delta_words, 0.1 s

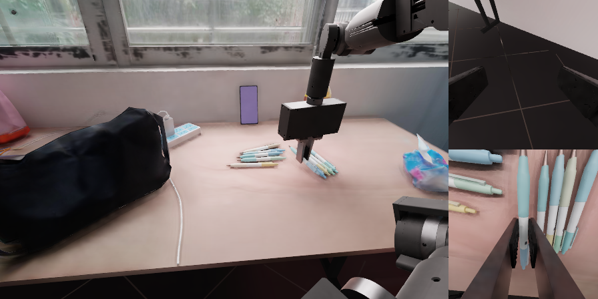R 223 339 510, 0 100 -1, 96 0 26, 10. L -616 740 103, -43 67 60, 81 0 58, 86. Base. Head -35 32. Camera 370, 0 52 85, 100 0 0

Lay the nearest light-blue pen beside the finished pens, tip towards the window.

R right 2 down 4 near 1 cw 1 close 4 L right 0 B500500500 E501500
